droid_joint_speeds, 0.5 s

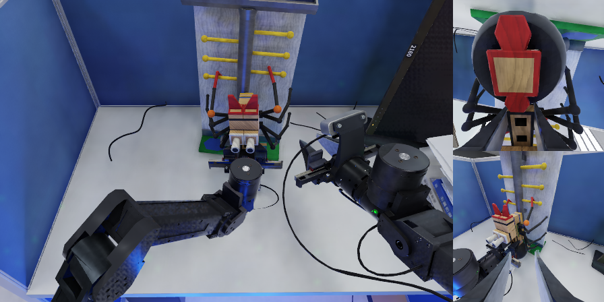R joints 13 65 44 12 -8 -2, 389 -179 267, 90 39 -21, 39 -92 -1, 36. L joints -47 137 90 40 -37 171, 514 -72 129, 98 -16 -13, 14 98 -12, 31. Camera -2 2 703, 65 -3 -76, -3 -100 1

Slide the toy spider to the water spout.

[0.00, 0.00, 0.00, 0.00, 0.00, 0.00, 0.59, 0.02, 0.09, 0.00, 0.18, 0.01, 0.14, 1.00]
